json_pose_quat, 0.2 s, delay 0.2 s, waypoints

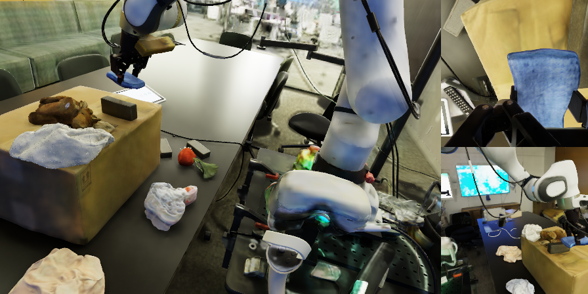R 687 -112 366, 23 -8 -97, 26 97 -2, 57. Camera 177 666 688, 17 -84 -51, -94 -29 16
{"arm": {"position": [0.687, -0.112, 0.366], "rotation": [0.120, 0.129, 0.984, -0.027], "gripper": 0.057}}

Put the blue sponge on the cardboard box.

{"arm": {"position": [0.768, -0.107, 0.356], "rotation": [0.123, 0.119, 0.985, -0.012], "gripper": 0.018}}
